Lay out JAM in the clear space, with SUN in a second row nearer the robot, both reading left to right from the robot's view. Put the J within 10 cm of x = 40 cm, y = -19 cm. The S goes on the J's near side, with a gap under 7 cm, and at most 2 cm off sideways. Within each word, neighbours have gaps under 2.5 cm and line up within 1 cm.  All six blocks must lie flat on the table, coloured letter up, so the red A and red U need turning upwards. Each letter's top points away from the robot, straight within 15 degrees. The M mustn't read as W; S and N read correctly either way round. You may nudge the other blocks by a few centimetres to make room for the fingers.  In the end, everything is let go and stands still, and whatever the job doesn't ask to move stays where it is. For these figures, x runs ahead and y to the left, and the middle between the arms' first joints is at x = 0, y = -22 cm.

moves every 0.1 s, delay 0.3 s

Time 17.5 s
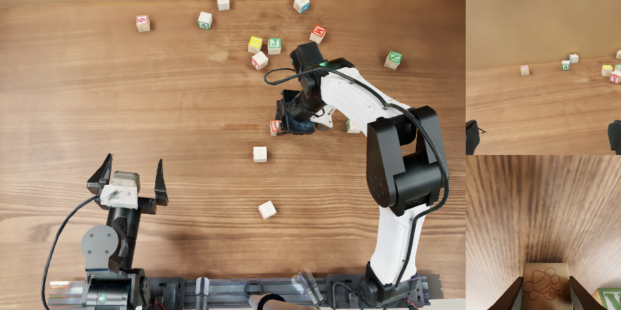C572 R528721342464593495509498400029 L453679309508508599599507491095

R497497493498503504490
R498497492498502503490
R498497492498502502490
R498497492498502502490
R498497492498502502490
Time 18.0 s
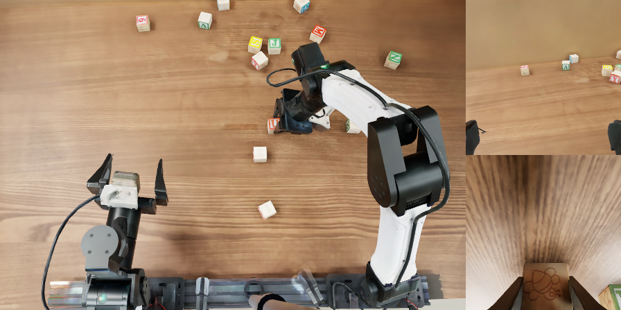C572 R526722343460592497506500400029 L453679309508508599599507491095

R498497492498502502490
R498497492498502502490
R499497492
R499497493
R499497493
R499497493
R499497494
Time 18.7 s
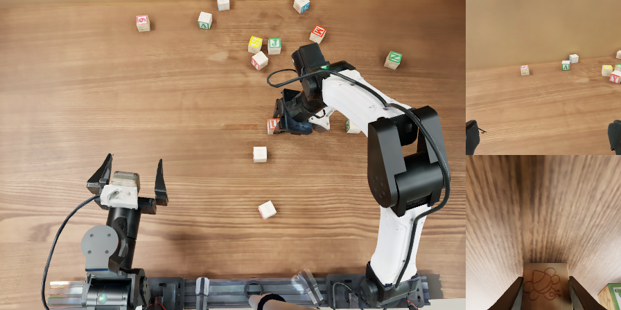C572 R526722342459591497505499400029 L453679309508508599599507491095

R499497494
R499497494
R499497494
R499497494
R499497495
R499497497
R499497499
R498497500
R498498501
R499498501
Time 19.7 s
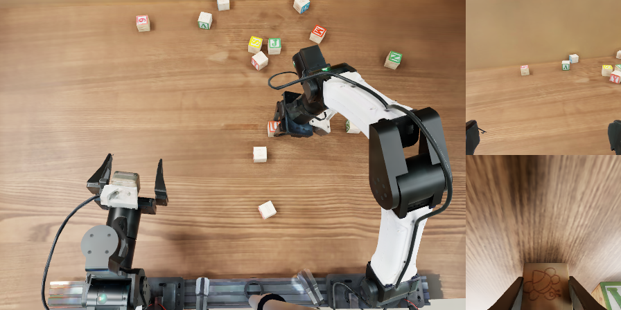C572 R526722341459591496504497400029 L453679309508508599599507491095

R499497501
R499498501
R499498501
R499497501501500501533
R499498501501500501533
R498497502502499501520
R498496503
R498495504
R498495504
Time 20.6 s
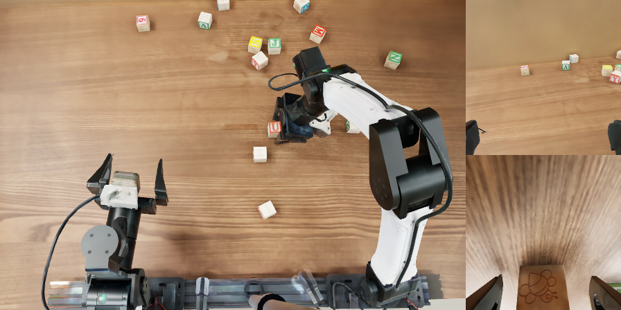C572 R527722340459591495504496400061 L453679309508508599599507491095

R496487508
R494479513502499500500
R494465515503496496500
R494456516505493493500
R500460519507489488500
R505467524508485484500
R511479531509483481500
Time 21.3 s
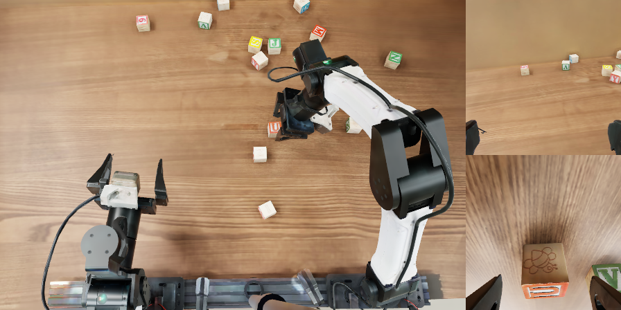C572 R526716341460591492504493400061 L453679309508508599599507491095

R515496533508482479500
R518509532507481477500
R520511532507480477500
R520509535508480477500
R519508537509480477500
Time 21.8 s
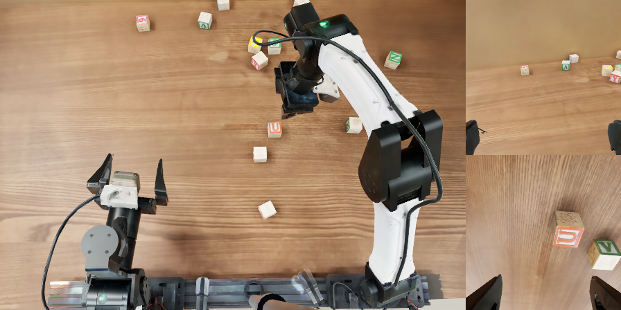C572 R528701348478597494518498402061 L453679309508508599599507491095

R519509537510480476500
R520510535509480476500
R521510531509480476500
R522509530509481476500
R518508527508482479500
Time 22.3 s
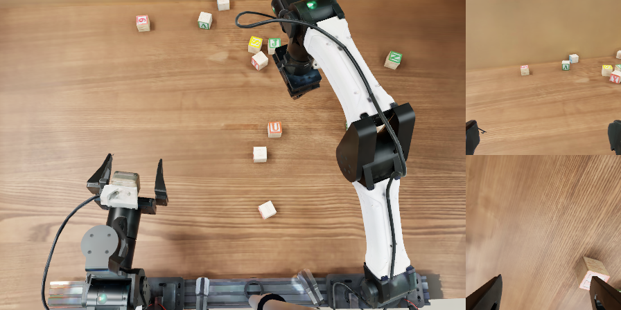C572 R534701361503600502537501407061 L453679309508508599599507491095

R513507528508483482500
R509508526507484484500
R508508525507484484500
R509508527507484485500
R512510527506484484500
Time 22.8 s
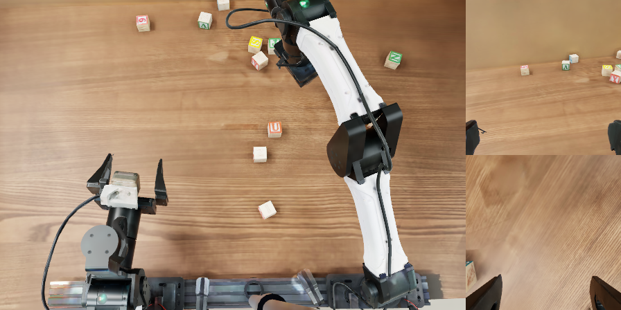C572 R540702370522596516553502416061 L453679309508508599599507491095

R516511527506486481500
R520511528507489479500
R522511528508489479500
R522512527508488479500
R522508522507487479500
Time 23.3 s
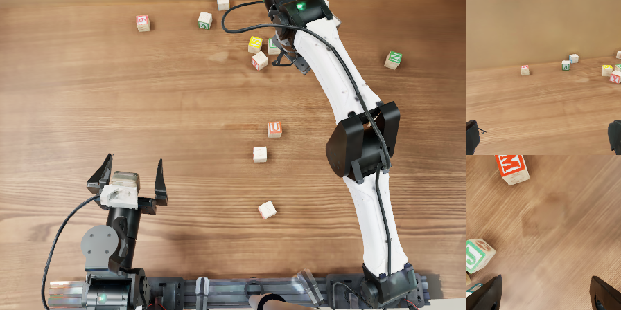C572 R541701381529589534567507426061 L453679309508508599599507491095

R523495523509487481500
R523484524510489483500
R522481522509491485500
R520484519506492487500
R516489513504494489500
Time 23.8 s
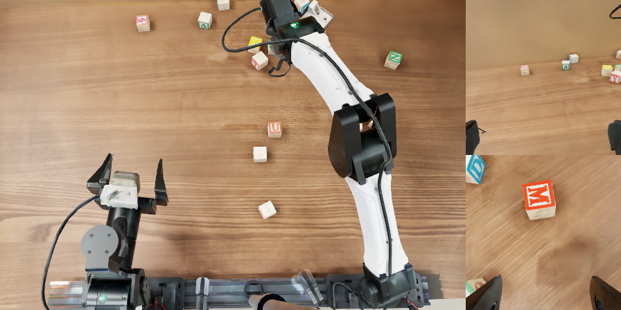C572 R545710392537578551578504437061 L453679309508508599599507491095

R513491511503495491500
R511491510503497492500
R511490510503497493500
R511492510503498493500
R512496509503498494500
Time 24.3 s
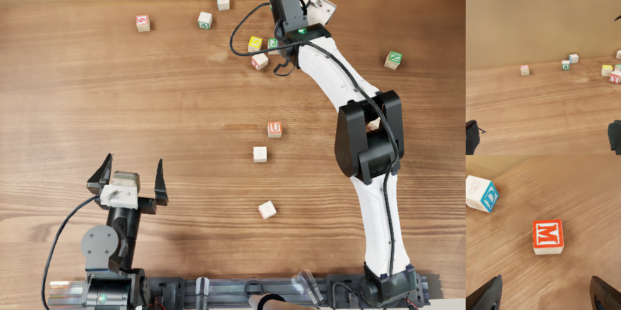C572 R549710399538570560583502445061 L453679309508508599599507491095

R511497509503499494500
R510498506501499494500
R508497504501500495500
R507498503500500495500
R507498503500501495500
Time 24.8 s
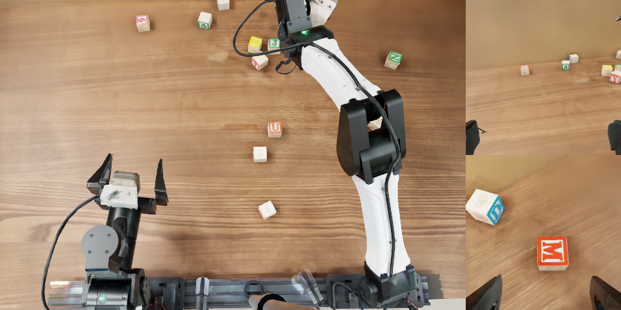C572 R550709402538567564585502447061 L453679309508508599599507491095

R508498503500501496500
R507498503501501496500
R507498503500501496500
R507498502500501496500
R507498503501501496500
R507498503500501496500
R507498502500501496500
R507498503500501496500
R507498503500501496500
R507498503500501496500
R507498503501501496500
R507498503501501496500
R506499502500501497500
R505499502500501497500
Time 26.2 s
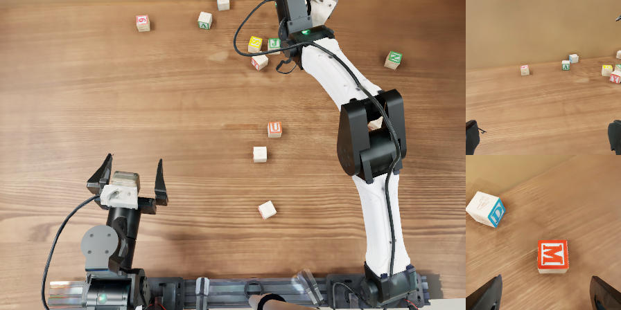C572 R551708402538566565585501448061 L453679309508508599599507491095

R505499503
R505499503
R505499503
R505499503
R505499503
R504499503
R502500502
R500503501
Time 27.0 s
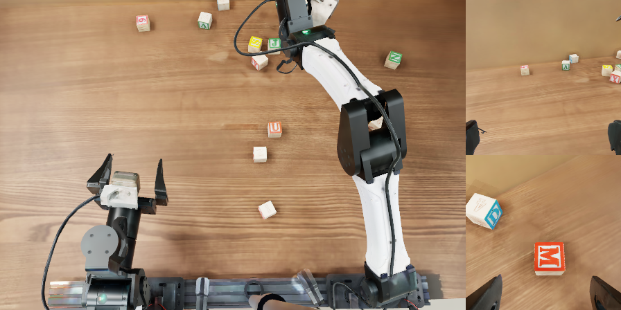C572 R552708402540565565585500448061 L453679309508508599599507491095

R500506500
R499506500
R499507500
R499507500
R502513501
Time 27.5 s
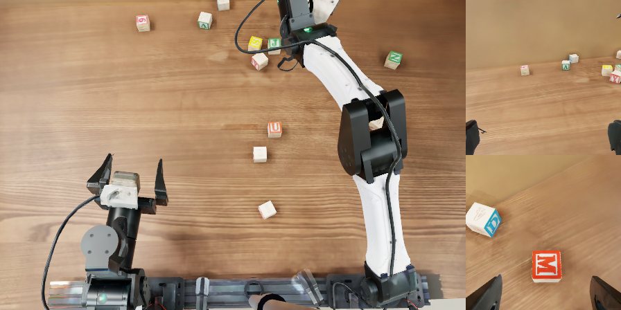C572 R552706403541564565585499447061 L453679309508508599599507491095

R505519503
R507527506
R508531507
R506529506
R503524506
R500516508500497502500
R498512509501497502500
R498512508500497502500
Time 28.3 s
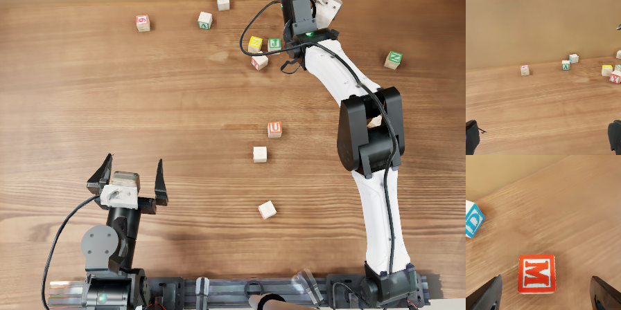C572 R556714405543564564584497446061 L453679309508508599599507491095

R497512505500498502500
R496512505500498502500
R496512506500498502500
R496513507500498502500
R497513507500498503500
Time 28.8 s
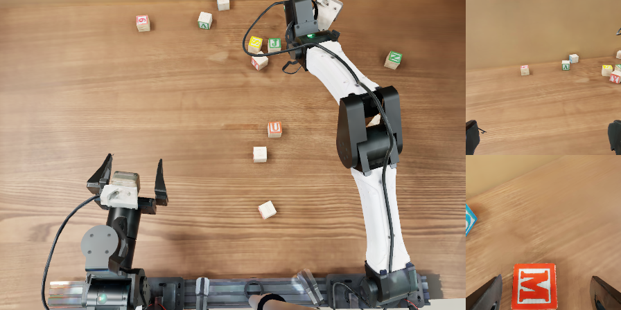C572 R558717407543564564584497447061 L453679309508508599599507491095

R497511505500498503500
R496508504500498503500
R495506503500498502500
R495506503500498502500
R495507502500498502500
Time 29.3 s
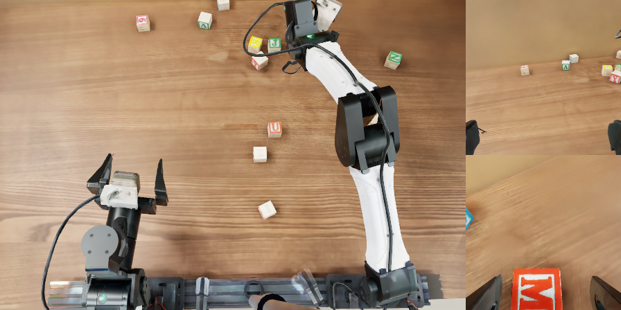C572 R558720409543564564585497447061 L453679309508508599599507491095

R495507501500498502500
R495508501
R495508501
R495508500
R495508500
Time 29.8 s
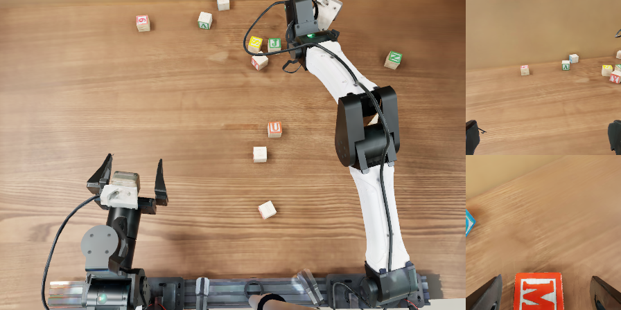C572 R558719409543563565585497447061 L453679309508508599599507491095

R495508500
R495508500
R495508500
R496509499
R497509499
R498509498
R498508497
R498506498
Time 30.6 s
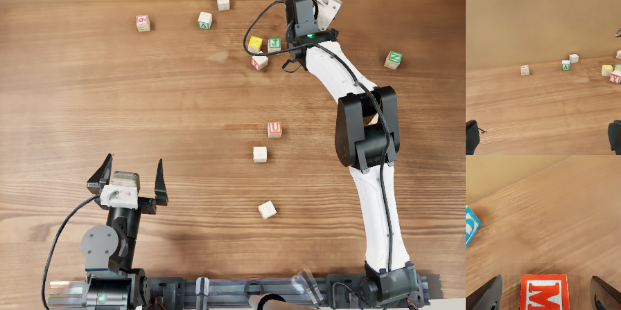C572 R557719410541563566585499448061 L453679309508508599599507491095

R499505498
R499505498
R499505498
R499506498
R499505498
R499505498
R499505498
R499505498499500500460
R499505498499500500460
R499505498499500500480
R499505498499500500491
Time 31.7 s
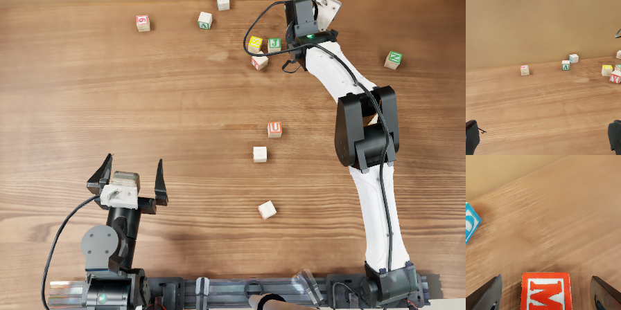C572 R557720410541564566585499448051 L453679309508508599599507491095

R499505498499500500491
R499505498499500500491
R500496502499499500490
R500488507
R498475505499491500490
R496463502501484501490
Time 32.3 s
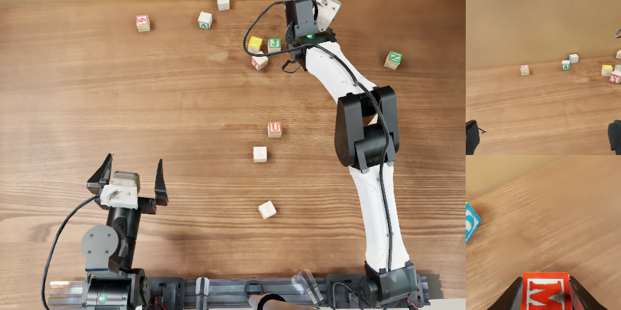C572 R557720410541564566585499448030 L453679309508508599599507491095

R494461494501478501490
R492457487501475501490
R488456485503473501490
R486454484504472501490
R485456484504472501490
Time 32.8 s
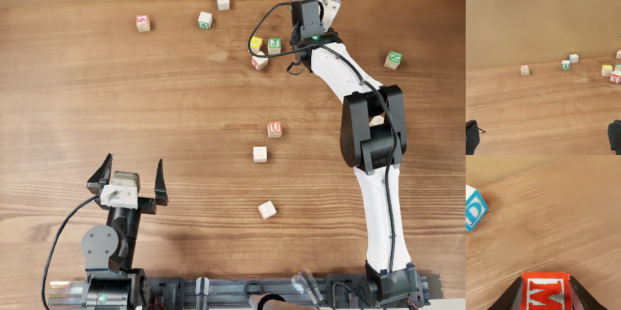C572 R557720408532567567592497460030 L453679309508508599599507491095

R485459483505471501490
R485462482505471501490
R485464481505471501490
R484463482505471502490
R484463482506471502490
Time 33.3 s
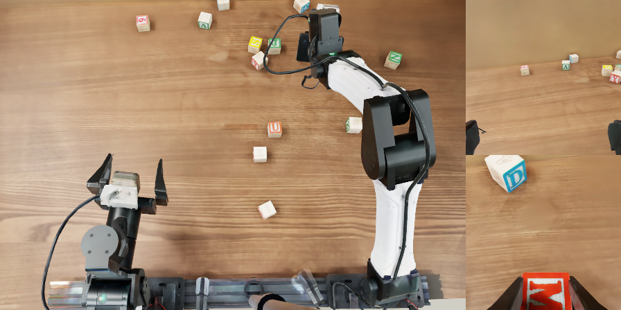C572 R553716399508568572600498491030 L453679309508508599599507491095

R483463483507471502490
R483463483508470502490
R483464483508470502490
R483465483508470503490
R483465482508470503490
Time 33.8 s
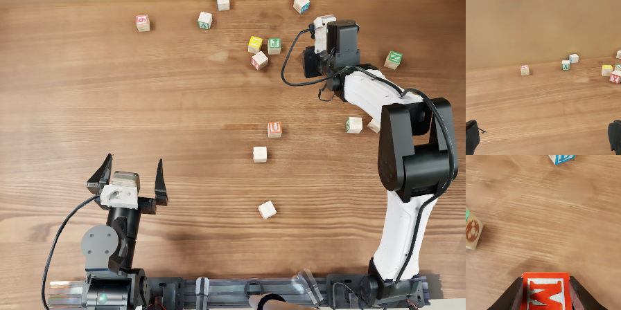C572 R550715390483570569597501523030 L453679309508508599599507491095

R483466480507470503490
R482467479507470502490
R483467479508470503490
R483466479509470503490
R484465480509470503490
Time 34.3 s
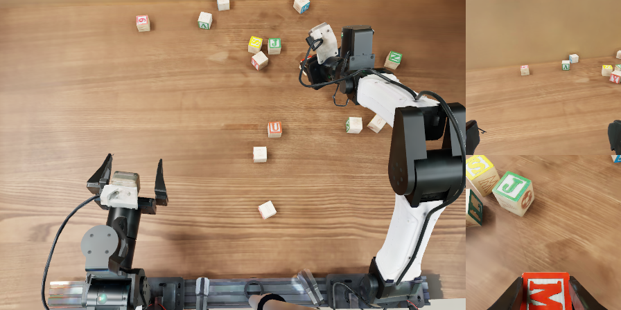C572 R546715382459570559584504554030 L453679309508508599599507491095

R484464482510470504490
R484460486513470504490
R485461490514470505490
R486466488513470505490
R486472488513470505490
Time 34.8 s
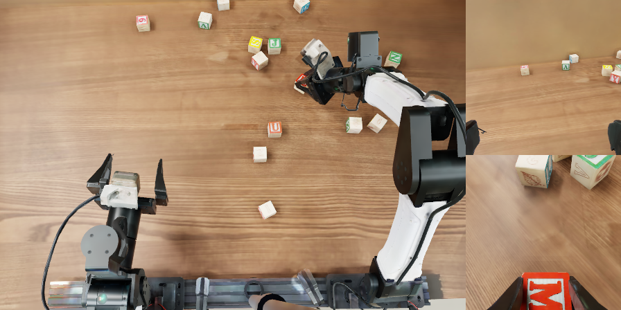C572 R542716370441571537561510578030 L453679309508508599599507491095

R487481488511471505490
R488491487510471505490
R488495488510471505490
R490498495511475506490
R492499502512480506490
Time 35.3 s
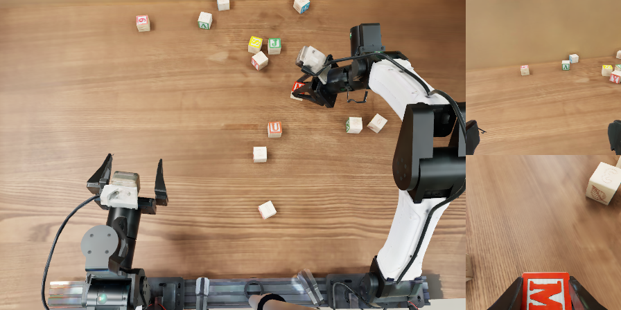C572 R538712362429569516530510595030 L453679309508508599599507491095

R493498504511484506490
R495496504509488505490
R495492505508491505490
R495492506506494504490
R495492507505495504490
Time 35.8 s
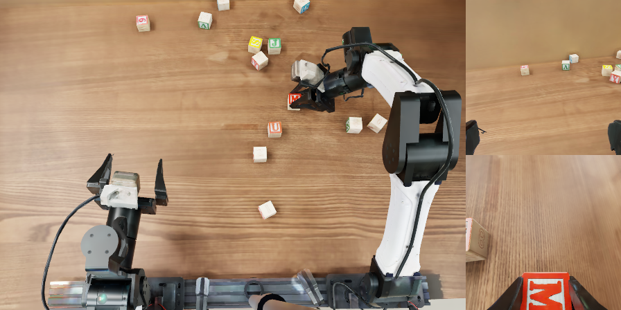C572 R536718358426567498505508600030 L453679309508508599599507491095

R495495507504496504490
R496497507503497504490
R497498505502498503490
R498497503
R499497502
